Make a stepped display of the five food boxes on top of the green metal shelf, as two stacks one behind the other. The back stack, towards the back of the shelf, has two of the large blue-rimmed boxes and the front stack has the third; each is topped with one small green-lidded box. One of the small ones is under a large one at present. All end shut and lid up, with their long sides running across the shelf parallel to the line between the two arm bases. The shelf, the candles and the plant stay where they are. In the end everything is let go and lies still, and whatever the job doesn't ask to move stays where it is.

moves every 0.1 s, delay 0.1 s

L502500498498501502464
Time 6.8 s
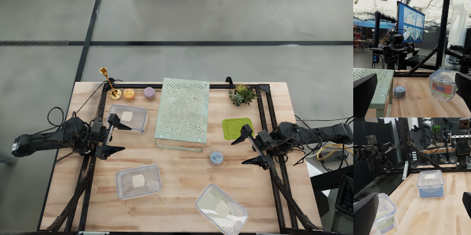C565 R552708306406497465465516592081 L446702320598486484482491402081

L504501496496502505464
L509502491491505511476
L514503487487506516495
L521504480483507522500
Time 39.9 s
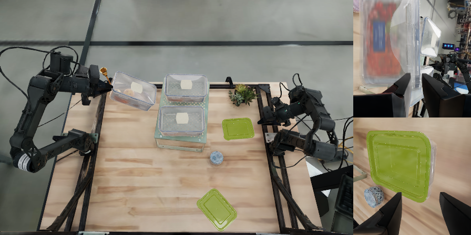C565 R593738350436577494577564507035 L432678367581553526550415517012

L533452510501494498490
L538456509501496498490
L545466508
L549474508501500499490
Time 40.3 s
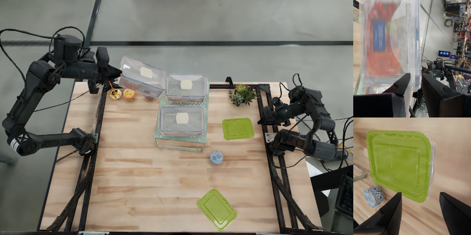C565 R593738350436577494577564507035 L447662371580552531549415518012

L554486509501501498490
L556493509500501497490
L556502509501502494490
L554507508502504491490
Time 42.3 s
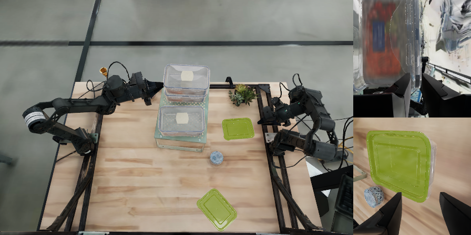C565 R593738350436577494577564507035 L480691375596494527495400498012

hold
R498504501 L499501501500500501525
R496508502 L499502500500500501525
R492518502 L499502499500500500520
R488526503500501501500 L498501500
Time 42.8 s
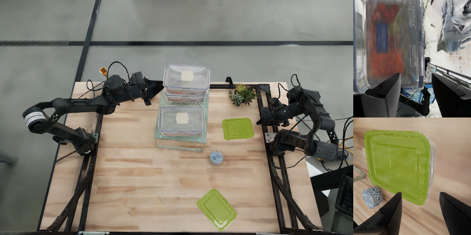C565 R592740350437577494577564507035 L480692376596495527495400499034

R485529502 L494501499
R484528502 L491502498
R487520501 L491501492498501502500
R491512500 L491500488497503503500
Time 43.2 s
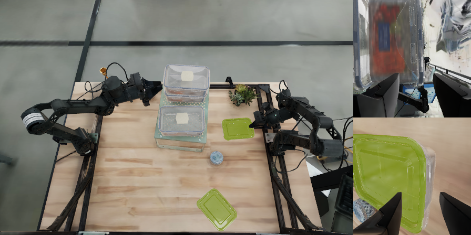C565 R585752351436577495577564507035 L477692374596495528495400499035

R496505500500501500474 L499498476494506506500
R499502499500500500474 L506498467491509509500
R500501498499500500482 L515497454488512513500
R502503499499500498487 L518497448487513516500
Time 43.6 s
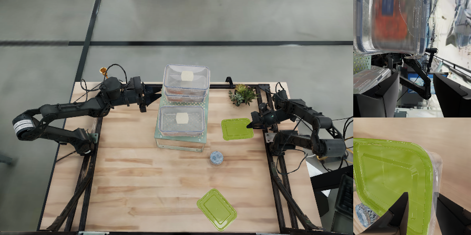C565 R583752351433574495574567507023 L479692362598510516508401511035

R502500499499500500486 L521498442489513518500
R502497499499500501486 L522501442491513519500
R500491499500500505490 L524505441495513520500
R498485499500500509490 L524508441498513520500
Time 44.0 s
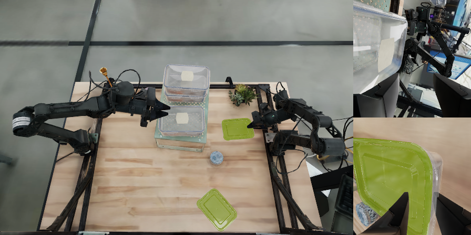C565 R584751351433574495573568506023 L488692338593536495536409519035

R494478500499500514490 L524514443504514518500
R491475499499500517482 L523520445509516516500
R488477499499500518485 L524526447514518513500
R487481499499500517489 L524529449516520510500
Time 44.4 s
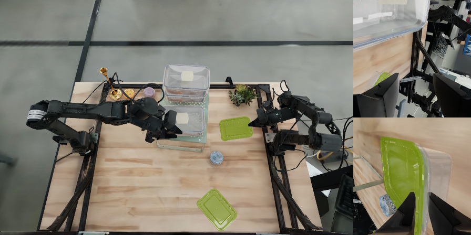C565 R580742350418557494557582505010 L498700315579558481559419500035

R489484499499499513491 L524533452516523507500
R491485500500500509493 L524535453515524505500
R496483500500500504493 L525538455511524504500
R499480500500500501493 L525539456507524503500
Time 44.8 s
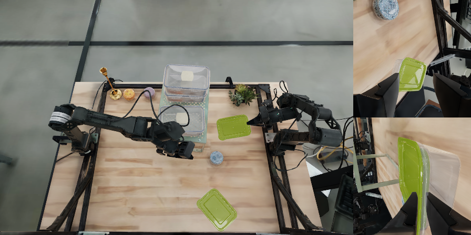C565 R577736350411546493545589504008 L508714297566569469559427465035

R500484501 L524540459501522502500
R500490500 L523542460498521502500
R500495500 L520536466496518501500
R500498501 L517529472496515499500
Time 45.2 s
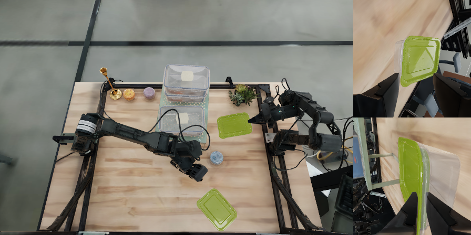C565 R577731350411546493546589505008 L517731281552570451549428450035

L511519482497510499500
L507512489498506499500
L503505496
L501501499
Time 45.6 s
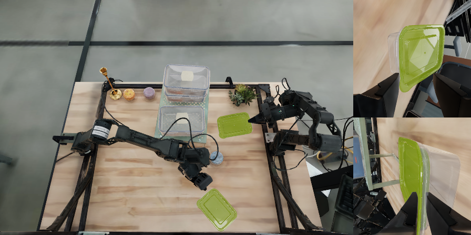C565 R577731350411546493546589505008 L520737276548567444543426449035

hold
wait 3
R499494502500501501493
R498489504499503502493
R496474509499506504493
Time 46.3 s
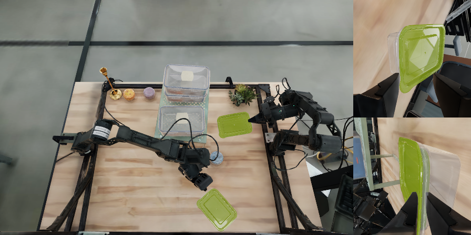C565 R577730350411545494545589504008 L521737276548567443543426449035

R495463513500508505493
R493449516501510507493
R493441518501510509493
R492436519501508510493
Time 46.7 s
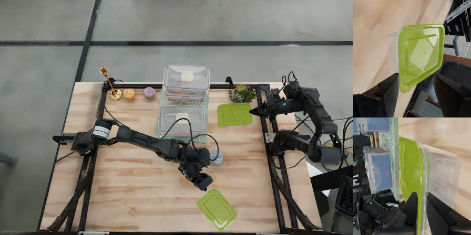C565 R574711357407537506536593497008 L521737276548567443543426449035

R492435518502506510493
R489436518502502509493
R486437518501499508494
R478442520501494507500
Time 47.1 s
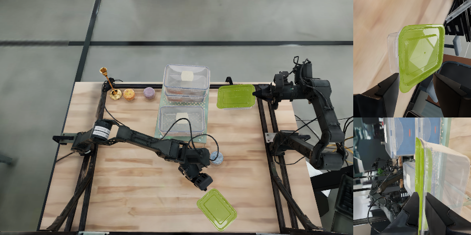C565 R570686365404525512525597498005 L521737276548567443543426449035

R470446521501490506500
R458458523501490502500
R450467523500491499496
R444476523499495498496
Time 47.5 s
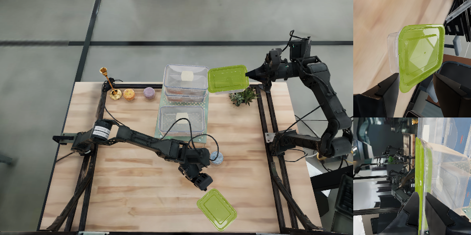C565 R553668374402521499521598501005 L521737276548567443543426449035

R442480523500499498496
R441486521501502498496
R443489519500504499496
R455496515500505500496
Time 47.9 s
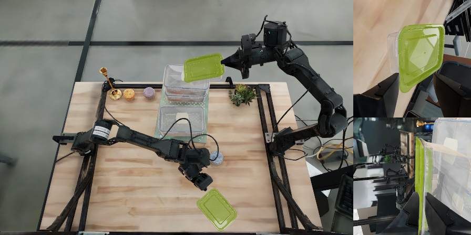C565 R530663382403524500524597501005 L521737276548567443543426449035

R465500512500505501496
R482506507500503501496
R493510503
R499507501
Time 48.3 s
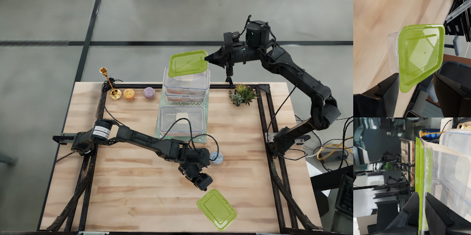C565 R520665385403523504523597499005 L521737276548567443543426449035

R500502501
hold
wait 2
R499499500500500502496
R500499500500499504496
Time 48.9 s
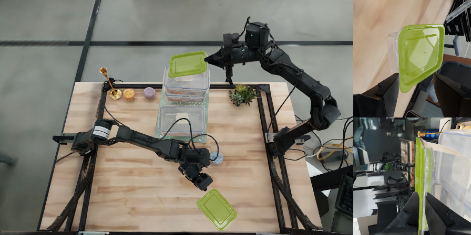C565 R520666385403523504523597500005 L521737276548567443543426449035

R500499500501499509496
R500498500501498513496
R500500500501500514496
R500503499500501512496
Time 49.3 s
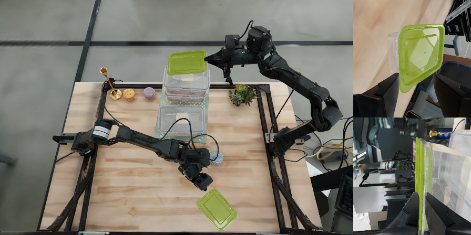C565 R520665385400507502507600501005 L521737276548567443543426449035

R500516500500501508496
R500527501500501505496
R500529501
R499524500
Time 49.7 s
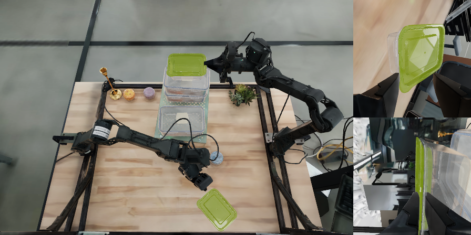C565 R520673385400499504499600501005 L521737276548567443543426449035

R499515500
R500511501
R500506501
R500504500
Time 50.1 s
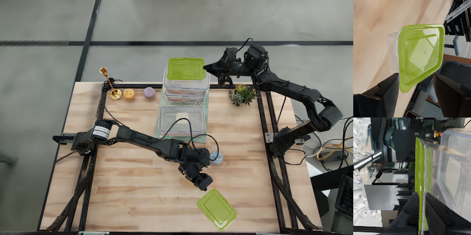C565 R520677384400498504498600501005 L521737276548567443543426449035

R500503501
R500503500
R500502500
R500502500
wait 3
R500501500500500500523 L501505499
R501501501500500500523 L502508497
R501500500500500500518 L505518492500500501500
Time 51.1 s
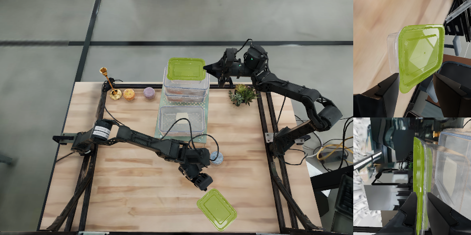C565 R521676384400497504497600503023 L521738276548567443543426449035

R501504500499500499505 L507527489
R505504500 L509529486500499501500
R510504500 L511527486
R521505500 L509519489
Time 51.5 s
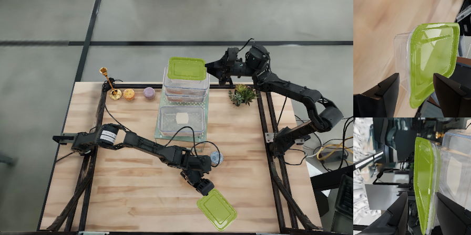C565 R522678385400498504498600501026 L523748271547568444544426448035

R531499499 L506512492
R539494497 L504504497500500499474
R542493497 L502500499499500500474
R531494497 L500500500500500500484
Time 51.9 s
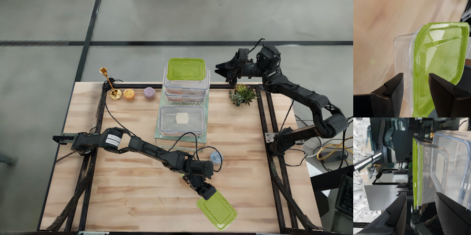C565 R537677384400499504499600500027 L526751269548567443543426449019

R520495498 L499502500500500500491
R508497498 L500500500499500499491
R503498500 L500499499498500499491
L500494499494500496490
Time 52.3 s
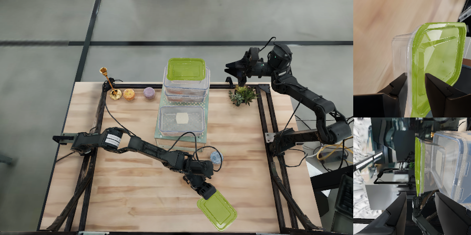C565 R542677384400499504499600500027 L526751269549566443542425450018

R501498499 L500488498491500493490
L502484497488500491487
L503480496486500489490
L504482494486501488492
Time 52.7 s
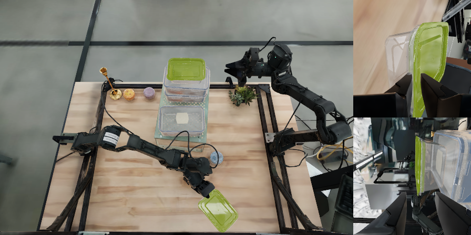C565 R542676384400498504498600500027 L527746268556550434533414462008

L504486494488501489493
L503488495491500492494
L502488496493500495495
L501483499497500498500
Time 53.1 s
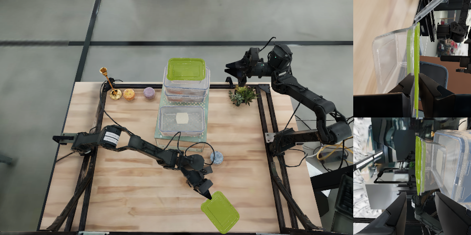C565 R542676384400498504498600500027 L528741266561534429523406475004

L500480500
L500483499
L500487499
L500494499
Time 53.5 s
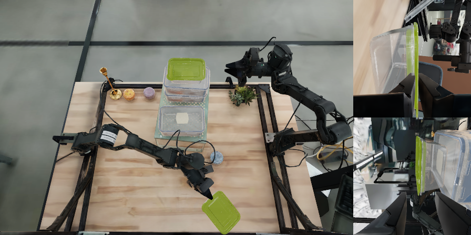C565 R542676384400498504498600500027 L528735265561534428523406475004

L500497500
L500497500
hold
L501498500
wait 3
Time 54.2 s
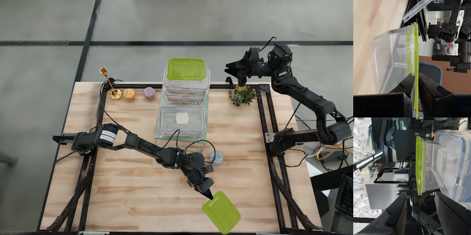C565 R542676384400498504498600501027 L528734265561534428523406475004

hold
L497495504500499500497
L494492506500498500497
L488484515500494500497
L483476521500492500497
L477466529499488500497
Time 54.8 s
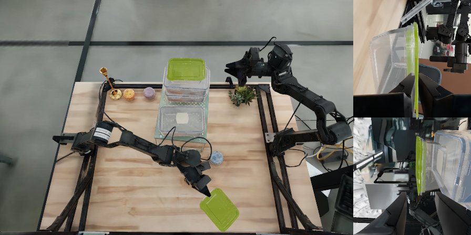C565 R542676384400498504498600501027 L525729269565534431523406476004

L473461535498486500497
L470459538498484499497
L469459539499484498497
L468461540498484498497
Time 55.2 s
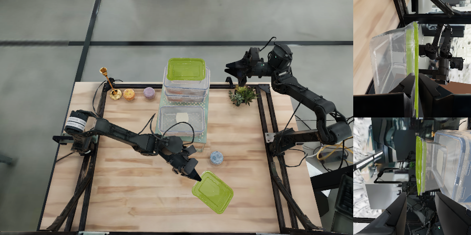C565 R542676384400498504498600501027 L513711284579531447526405483004

L468463542497484498497
L468465544497484496497
L467465546497485495497
L468469549496485494497
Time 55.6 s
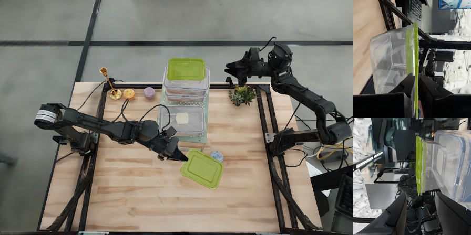C565 R542676384400498504498600501027 L500695301590525465523403491004

L469472550496485493497
L472479555497485491497
L474482558498486490497
L479493560499487490497
